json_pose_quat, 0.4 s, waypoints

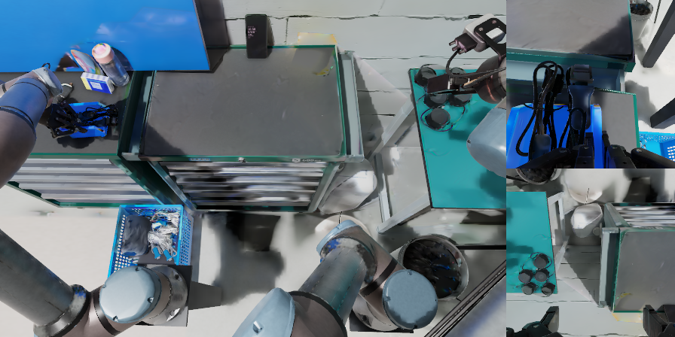R 376 -364 433, 48 -1 -88, 1 100 0, 88. L 506 617 64, 4 -50 -87, -100 -8 0, 10. Camera -4 -5 954, 38 5 -92, 2 -100 -5
{"right": {"position": [0.376, -0.364, 0.433], "rotation": [0.249, 0.007, 0.968, -0.003], "gripper": 0.088}, "left": {"position": [0.506, 0.617, 0.064], "rotation": [0.175, 0.709, -0.656, 0.190], "gripper": 0.010}}

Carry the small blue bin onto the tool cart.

{"left": {"position": [0.505, 0.615, 0.127], "rotation": [0.178, 0.710, -0.655, 0.186], "gripper": 0.000}}
